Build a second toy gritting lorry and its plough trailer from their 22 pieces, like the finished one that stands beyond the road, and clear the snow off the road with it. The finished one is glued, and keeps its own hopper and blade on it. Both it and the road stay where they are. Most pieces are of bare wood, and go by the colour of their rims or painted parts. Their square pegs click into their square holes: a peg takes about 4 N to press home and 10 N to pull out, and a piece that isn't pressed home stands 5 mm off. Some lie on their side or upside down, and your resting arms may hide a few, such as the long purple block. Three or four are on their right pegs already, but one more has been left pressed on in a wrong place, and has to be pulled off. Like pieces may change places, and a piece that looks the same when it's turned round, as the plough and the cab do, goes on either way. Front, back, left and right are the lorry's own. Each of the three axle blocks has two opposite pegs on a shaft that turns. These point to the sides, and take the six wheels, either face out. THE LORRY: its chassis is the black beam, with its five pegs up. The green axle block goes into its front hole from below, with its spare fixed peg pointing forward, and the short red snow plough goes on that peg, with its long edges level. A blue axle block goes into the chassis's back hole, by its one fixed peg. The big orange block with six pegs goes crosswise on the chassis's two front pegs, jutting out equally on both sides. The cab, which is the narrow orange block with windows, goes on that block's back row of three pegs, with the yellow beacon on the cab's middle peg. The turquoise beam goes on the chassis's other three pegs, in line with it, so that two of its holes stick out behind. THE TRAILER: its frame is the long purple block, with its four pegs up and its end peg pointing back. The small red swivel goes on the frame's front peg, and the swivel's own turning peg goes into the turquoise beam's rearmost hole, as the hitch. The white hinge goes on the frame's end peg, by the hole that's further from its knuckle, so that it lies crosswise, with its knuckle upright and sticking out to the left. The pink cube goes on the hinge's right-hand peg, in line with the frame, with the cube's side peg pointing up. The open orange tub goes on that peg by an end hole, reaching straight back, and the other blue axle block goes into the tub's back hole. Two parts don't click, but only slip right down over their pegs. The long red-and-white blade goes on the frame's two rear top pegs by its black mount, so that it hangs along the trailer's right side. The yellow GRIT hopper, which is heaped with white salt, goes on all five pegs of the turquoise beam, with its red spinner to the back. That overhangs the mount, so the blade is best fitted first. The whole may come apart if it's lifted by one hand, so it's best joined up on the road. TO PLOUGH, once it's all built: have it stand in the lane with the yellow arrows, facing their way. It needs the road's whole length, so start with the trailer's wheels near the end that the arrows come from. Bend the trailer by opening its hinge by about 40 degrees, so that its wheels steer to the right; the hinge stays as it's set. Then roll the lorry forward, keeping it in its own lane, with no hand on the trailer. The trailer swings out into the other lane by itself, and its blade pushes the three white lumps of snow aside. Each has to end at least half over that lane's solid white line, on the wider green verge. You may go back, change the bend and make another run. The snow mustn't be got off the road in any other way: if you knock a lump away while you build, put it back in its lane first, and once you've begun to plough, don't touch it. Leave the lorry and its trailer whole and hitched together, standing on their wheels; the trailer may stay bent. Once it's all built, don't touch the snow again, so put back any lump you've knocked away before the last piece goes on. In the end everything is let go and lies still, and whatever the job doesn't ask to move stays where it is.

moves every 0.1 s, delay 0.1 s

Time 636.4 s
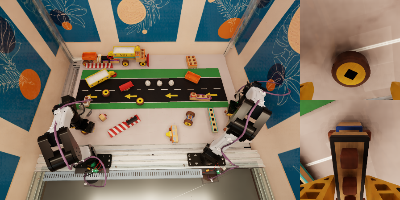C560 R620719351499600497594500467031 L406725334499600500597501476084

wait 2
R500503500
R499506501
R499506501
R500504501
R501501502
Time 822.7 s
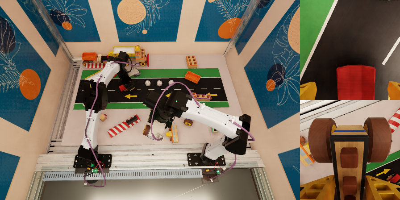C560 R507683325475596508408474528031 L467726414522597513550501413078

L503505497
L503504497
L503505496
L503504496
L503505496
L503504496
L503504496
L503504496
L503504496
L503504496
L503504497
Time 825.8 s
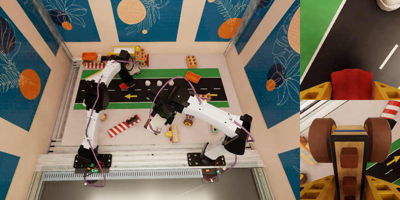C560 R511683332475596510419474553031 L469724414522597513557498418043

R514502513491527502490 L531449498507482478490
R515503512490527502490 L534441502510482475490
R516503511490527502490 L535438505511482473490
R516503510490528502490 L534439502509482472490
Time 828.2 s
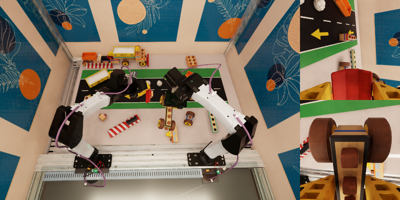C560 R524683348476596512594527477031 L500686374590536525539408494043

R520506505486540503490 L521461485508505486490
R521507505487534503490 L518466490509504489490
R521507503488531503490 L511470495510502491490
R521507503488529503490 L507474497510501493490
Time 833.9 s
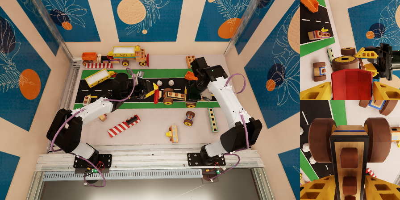C560 R547682361476596515494514401031 L510674369595518524523405480043

R499504498497500500490 L505513503496500500490
R500504498497500500490 L505513503496500500490
R500504498 L505514503496500500490
R500504499 L505514503496500500490
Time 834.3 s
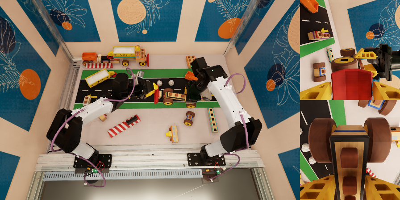C560 R547683360476596514494513401031 L510674369595518524523405479043

R500504499 L505514503495500500490
R500504499 L505515503495500501490
R500504499 L505515503495500501490
R500504499 L505515503495500501490
R500504499 L505515503495500501490
R500503499 L505515503495500501490
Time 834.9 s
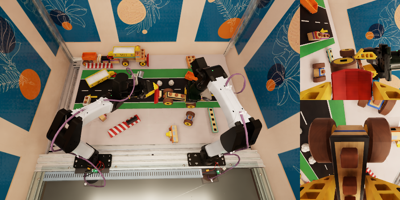C560 R547683360476596514494513401031 L510675369595518524523405480043

R500503499 L504512502496500500490
R500502499 L502505501
L501500501
hold
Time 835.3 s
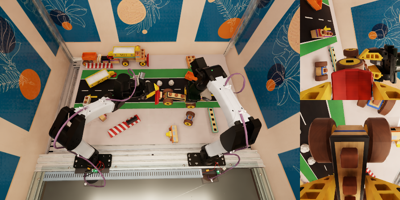C560 R547683360476596513494512401031 L511678369595520523524404483043

hold
hold
hold
hold
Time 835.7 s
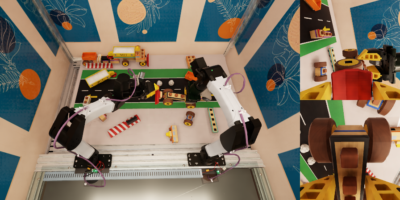C560 R547683360476596513494512401031 L511677370595519523523404483043

L500502500
L500502499
L500502499
L500505499498500501490
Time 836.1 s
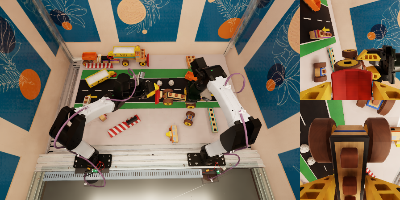C560 R547683360476596513494512401031 L511677370595519523523404483043

L501508499496500501490
L501508499496500501490
L500507498497500501490
L500504498
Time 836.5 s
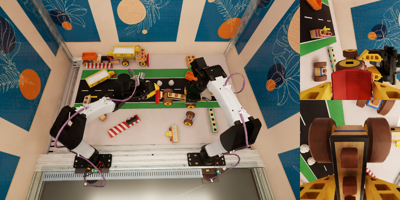C560 R547683360476596513494512401031 L511678370595520523523404485043

L499503498
L499503498
L499503498
L499503498
L499503498
L499502499
hold
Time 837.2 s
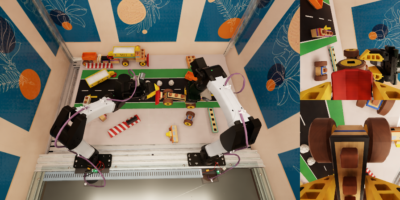C560 R547683360476596513494511401031 L511679369595520523524404485043

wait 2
L502501499
L504502498
L504502498
L503502500
L501502501
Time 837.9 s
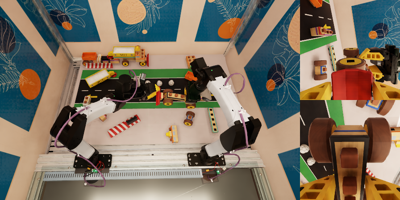C560 R547683360476596513494511401031 L512679369595520522524404485043

L500502502
L500502502
L500502501
L500502501
L500502501
L500502502
L500502501
L500502501
L500502502
L500502501
L500502501
L500502501
L501501501
L501501502
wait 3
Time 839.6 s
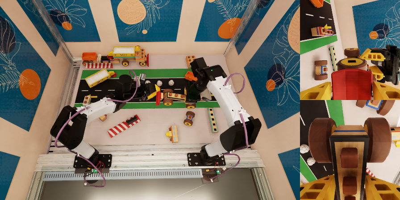C560 R547683360476596512494511401031 L512680369595521522524404486043

hold
hold
hold
L500498500
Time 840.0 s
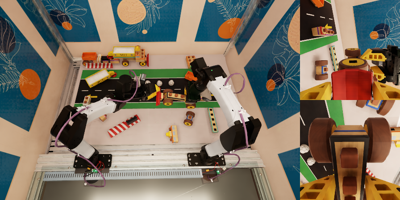C560 R547683360476596512494511401031 L512680369595521522524404486043

L500498500
L500498501
L501498502
L501498501
L501497501
L501496501
L501496501
L501496501
L501496501
L501496501
L501496501
L501496501
L500496501
L500496501
L500496501
L500496501
L500496501
L500496501
L501497501
L500497501
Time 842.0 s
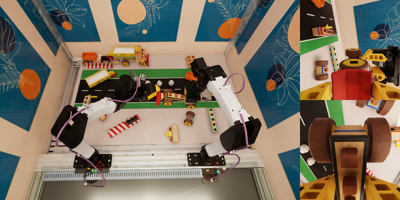C560 R547683360476596512494511401031 L512680369595521523524404486043

L500498500
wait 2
L502499499
L503498498
L504495499501500499490
L505491499
L504490500501500498490
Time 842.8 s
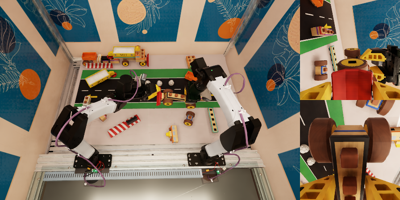C560 R547684360476596512494511401031 L513679369595520522524404486043

L503490500
L501496503501500499490
L499500507501499500490
L498507506500498501490
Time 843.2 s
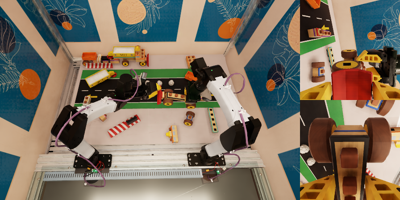C560 R547684360476596512493511401031 L514678369595519523523404485043

L497512505499498502490
L498514500498500502490
L498516496498500503490
L499514493498501502490
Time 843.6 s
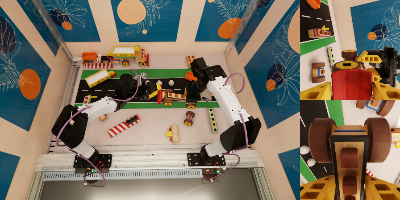C560 R547684360477596512493511401031 L514678370595519523523404485043

L499512490498502502490
L499508491
L500504492499501501490
L500502495
L499500497500500500490
L499502499
L498503501500499501490
L498506501
L497509501499499502490
L497510499
L498511497498500502490
L498510496
L498509495
L499507495499501501490
L499506495
L499506496
L498507497
L500507498499500501490
L501508498
L501507498
L501507498
L501507498
L501507498
L501507498
L501507498
L501507498
L501507498
L500514497498500502490
L498521496496501502490
L498523496496501503490
